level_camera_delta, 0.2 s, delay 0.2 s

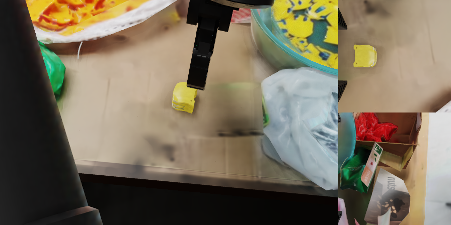R 518 415 516, -30 24 93, 95 -1 31, 108. L 87 599 474, 0 100 -1, 21 1 98, 69. Camera 702, 5 84 54, 100 -6 0

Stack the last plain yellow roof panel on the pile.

done
